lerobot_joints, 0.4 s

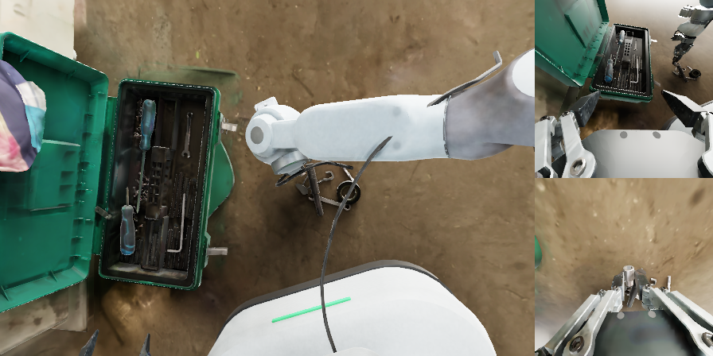R joints -13 68 -72 75 138 -27 57, 316 -67 42, -16 -2 -99, 7 -100 0, 19. L joints 154 -67 -62 -124 -26 -11 23, 127 332 294, 72 -26 -64, -34 -94 0, 101. Camera 284 -100 849, 4 14 -99, -34 -93 -15
{"right_j1.pos": -12.6, "right_j2.pos": 67.5, "right_j3.pos": -71.5, "right_j4.pos": 75.4, "right_j5.pos": 137.7, "right_j6.pos": -26.8, "right_j7.pos": 57.2, "right_grip.pos": 19, "left_j1.pos": 153.5, "left_j2.pos": -66.8, "left_j3.pos": -61.6, "left_j4.pos": -124.1, "left_j5.pos": -26.0, "left_j6.pos": -11.1, "left_j7.pos": 23.4, "left_grip.pos": 100}

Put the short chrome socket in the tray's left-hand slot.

{"right_j1.pos": -11.0, "right_j2.pos": 61.4, "right_j3.pos": -66.9, "right_j4.pos": 92.3, "right_j5.pos": 142.6, "right_j6.pos": -12.1, "right_j7.pos": 64.7, "right_grip.pos": 5, "left_j1.pos": 153.5, "left_j2.pos": -66.8, "left_j3.pos": -61.6, "left_j4.pos": -124.1, "left_j5.pos": -26.0, "left_j6.pos": -11.1, "left_j7.pos": 23.4, "left_grip.pos": 100}
